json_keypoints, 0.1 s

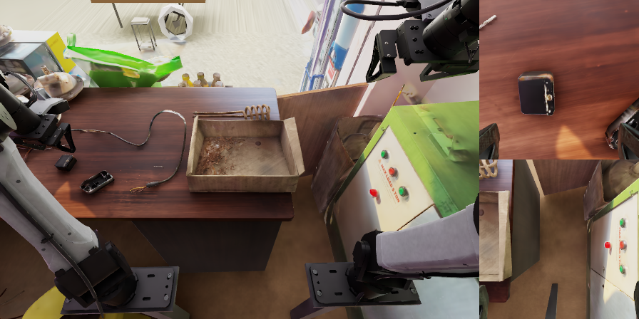R 274 -279 318, 45 2 -89, 3 -100 -1, 98. L 320 475 90, 13 -5 -99, -16 -99 3, 83. Camera -96 12 550, 62 -2 -78, -2 -100 1
{"right": {"points": [220.2, -281.7, 424.8, 272.6, -220.0, 318.3, 275.5, -338.2, 316.9]}, "left": {"points": [304.6, 480.8, 208.4, 312.1, 424.0, 91.0, 328.9, 525.5, 88.1]}}

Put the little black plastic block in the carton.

{"left": {"points": [306.9, 489.9, 210.1, 316.0, 436.7, 91.2, 332.1, 538.3, 91.4]}}
